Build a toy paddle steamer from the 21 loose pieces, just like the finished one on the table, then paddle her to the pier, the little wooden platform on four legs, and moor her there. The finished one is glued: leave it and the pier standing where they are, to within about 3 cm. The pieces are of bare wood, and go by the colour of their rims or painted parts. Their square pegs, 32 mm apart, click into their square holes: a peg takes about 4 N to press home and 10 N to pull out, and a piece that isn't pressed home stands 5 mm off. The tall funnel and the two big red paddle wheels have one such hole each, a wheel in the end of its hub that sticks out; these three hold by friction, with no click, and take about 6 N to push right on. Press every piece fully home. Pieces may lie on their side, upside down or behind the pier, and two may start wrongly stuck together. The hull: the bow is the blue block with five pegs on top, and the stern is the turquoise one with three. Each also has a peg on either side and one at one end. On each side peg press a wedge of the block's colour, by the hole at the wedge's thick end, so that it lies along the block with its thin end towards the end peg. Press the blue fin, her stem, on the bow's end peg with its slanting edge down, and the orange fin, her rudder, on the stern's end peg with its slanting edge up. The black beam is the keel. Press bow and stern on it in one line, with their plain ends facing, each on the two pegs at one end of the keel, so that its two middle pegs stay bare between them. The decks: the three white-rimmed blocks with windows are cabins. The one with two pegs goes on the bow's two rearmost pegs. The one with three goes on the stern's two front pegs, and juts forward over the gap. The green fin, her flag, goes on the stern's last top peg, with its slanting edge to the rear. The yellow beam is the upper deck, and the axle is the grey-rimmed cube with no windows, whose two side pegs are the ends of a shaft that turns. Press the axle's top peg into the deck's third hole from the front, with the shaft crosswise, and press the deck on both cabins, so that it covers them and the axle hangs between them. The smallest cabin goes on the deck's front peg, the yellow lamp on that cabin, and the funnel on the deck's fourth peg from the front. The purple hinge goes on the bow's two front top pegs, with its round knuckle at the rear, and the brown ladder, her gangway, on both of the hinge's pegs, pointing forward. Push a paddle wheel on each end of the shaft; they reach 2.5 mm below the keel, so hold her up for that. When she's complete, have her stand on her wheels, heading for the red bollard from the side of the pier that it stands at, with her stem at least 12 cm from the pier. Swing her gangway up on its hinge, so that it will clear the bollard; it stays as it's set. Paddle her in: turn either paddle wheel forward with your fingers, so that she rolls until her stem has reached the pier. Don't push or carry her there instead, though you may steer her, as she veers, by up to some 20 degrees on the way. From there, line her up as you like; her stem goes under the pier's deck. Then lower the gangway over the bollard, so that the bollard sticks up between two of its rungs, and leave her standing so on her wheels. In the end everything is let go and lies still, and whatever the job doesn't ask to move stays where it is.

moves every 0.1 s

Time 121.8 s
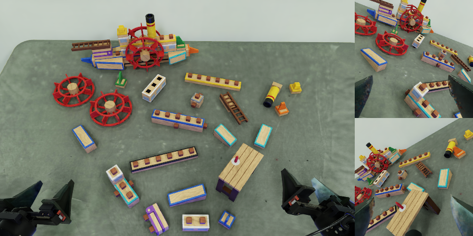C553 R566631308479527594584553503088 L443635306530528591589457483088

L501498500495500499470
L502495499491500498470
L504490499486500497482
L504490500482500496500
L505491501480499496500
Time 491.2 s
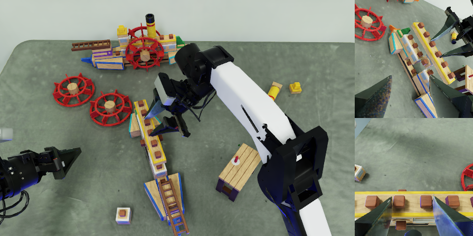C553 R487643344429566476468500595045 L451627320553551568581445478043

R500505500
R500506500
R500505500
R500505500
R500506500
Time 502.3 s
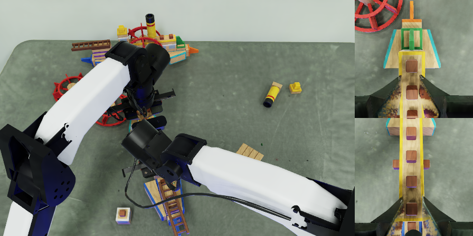C553 R493652327485586548595499531019 L482653359494598520595499531020

R505518492494498496500 L499514496495501501500
R505517492494499496500 L499515495495500501500
R505517492494499496500 L499516494494501501500
R505517492494499496500 L499515494495501501500
R505516492494499496500 L499515495495500501500
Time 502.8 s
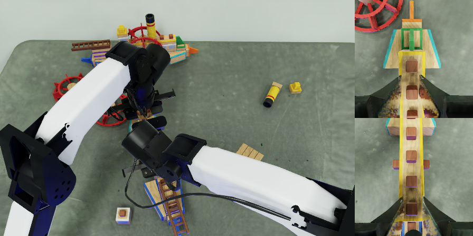C553 R493653327485586548595499531019 L482653359494598520595499531020

R505517492494499496500 L499515495495500501500
R505517492494499496500 L499514495495501501500
R505516492494499496500 L499515495495501500500
R505516492494499496500 L499515495495500500500
R505517492494499496500 L499514495495501501500
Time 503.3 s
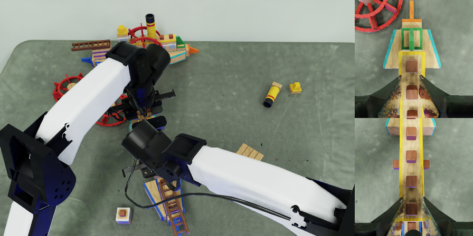C553 R493653327485586548595499531019 L482653359494598520595499531020

R505516492495499496500 L499514495495501501500
R505516492494499496500 L500514495495501501500
R505516492494499496500 L500514495495501500500
R505516492494499496500 L499515495495500500500
R505516492494499496500 L499515495495500501500
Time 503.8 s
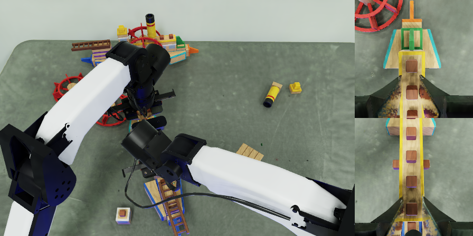C553 R493653327485586548595499531019 L482653359494598520595499531020

R505516492495499496500 L499514494495501501500
R505516492495499496500 L499514495495501500500
R505516492494499496500 L499514495495500500500
R504516492494498496500 L499514495495501501500
R505516492494498496500 L499514495495501501500
R501507496497499499500 L500505498498500500500
R498498500500500501500 L501496502501500499500
R498492500 L501491502
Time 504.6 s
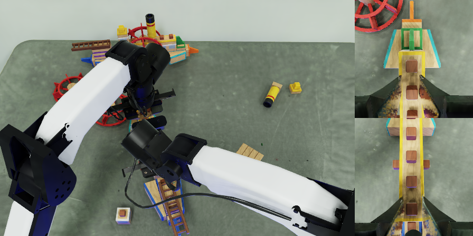C553 R493652327485586549595499531019 L482653359494598520595499531020

R499487499 L501486501
R499487499 L499487499
R500491498 L499491498
R500495498 L499497498
R499497498 L499500498
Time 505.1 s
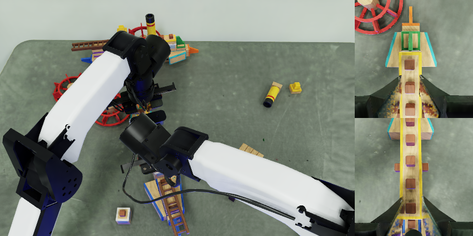C553 R493648328485586548595499531019 L482648360494598520595499531020

R499498498
R499499499
R499499499
R498499499
R499499499
hold
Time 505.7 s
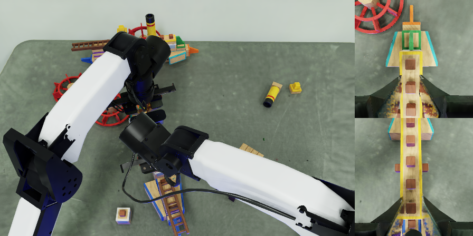C553 R493648328485586548595499531019 L482648360494598520595499531020

hold
hold
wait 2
R500504499 L500502500
R500507499 L500506500
R499509500 L501507501
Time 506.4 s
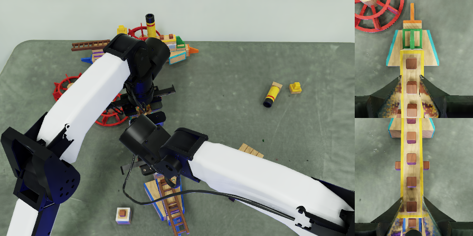C553 R493649327485587548595499532019 L482650359494598519595500531020

R499508501 L501507502
R499509501 L501507502
R500511500 L501507502
R501513499498500499500 L501508500500501500500
R502513498498499498500 L500508499499501500500
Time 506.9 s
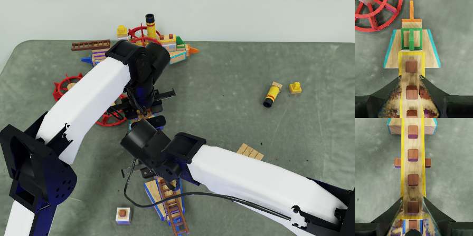C553 R493652327485587547595499532019 L482653359494598519595499531020

R503513497498500498500 L500509498
R504514497497500498500 L500511497497500501500
R504515497497500497500 L500511497496500501500
R505516495496499497500 L499513496495501501500
R506518494495499496500 L499516494495501501500
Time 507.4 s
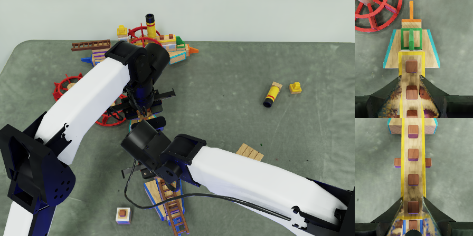C553 R493652327485587548595499532019 L482653359495598520595499531020

R506517495495500496500 L499516495495501502500
R506517494495500496500 L499516495495501502500
R506516495495500496500 L499517494494500502500
R506516495495500496500 L499517494494501502500
R506516495495499496500 L498517494494500502500
